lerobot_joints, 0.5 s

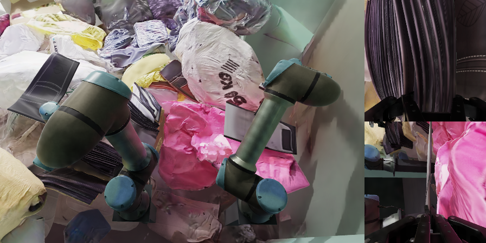R joints 59 -37 72 -58 -81 94, 478 -359 130, -70 60 -39, 30 -25 -92, 3. L joints -24 -94 -137 -36 101 2, 228 598 157, -17 12 -98, -89 40 20, 54. Camera -159 32 1140, 50 2 -87, 2 -100 -1
{"right_j1.pos": 58.8, "right_j2.pos": -37.4, "right_j3.pos": 72.3, "right_j4.pos": -58.3, "right_j5.pos": -81.3, "right_j6.pos": 93.9, "right_grip.pos": 4, "left_j1.pos": -23.7, "left_j2.pos": -94.0, "left_j3.pos": -137.3, "left_j4.pos": -36.5, "left_j5.pos": 101.3, "left_j6.pos": 2.2, "left_grip.pos": 62}

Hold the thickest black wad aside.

{"right_j1.pos": 58.8, "right_j2.pos": -38.6, "right_j3.pos": 72.0, "right_j4.pos": -56.8, "right_j5.pos": -81.3, "right_j6.pos": 93.9, "right_grip.pos": 0, "left_j1.pos": -17.7, "left_j2.pos": -90.0, "left_j3.pos": -138.7, "left_j4.pos": -37.7, "left_j5.pos": 95.9, "left_j6.pos": 8.1, "left_grip.pos": 18}
